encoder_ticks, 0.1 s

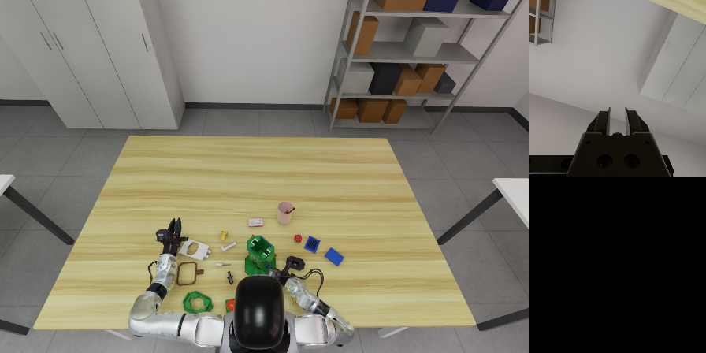R joints -10 -43 41 -34 -1 40 14, 262 -47 68, 63 53 -58, -78 40 -48, 0. L joints -22 92 -48 -4 -112 -38 -5, 368 318 264, 100 1 10, 2 94 -33, 16. Camera -130 5 1116, 65 -2 -76, 0 -100 3
1936,1556,2512,1665,2031,2500,2207,0,1797,3093,1498,2003,773,1619,1995,16

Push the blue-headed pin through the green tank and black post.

1930,1559,2514,1670,2027,2490,2206,0,1797,3093,1498,2003,773,1619,1995,15
